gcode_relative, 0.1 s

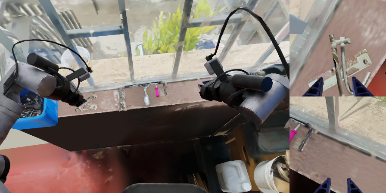R 499 -204 146, 56 36 -75, 53 -85 0, 21. L 482 270 59, 21 -27 -94, -77 -63 0, 35. Camera 151 0 850, 39 2 -92, 0 -100 -2

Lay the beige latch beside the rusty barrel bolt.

T1 G91 G1 X0.0 Y0.0 Z0.0 A0.0 B0.0 C0.0 S21.7
T2 G91 G1 X0.3 Y-1.6 Z-3.4 A0.0 B0.0 C0.0 S35.6
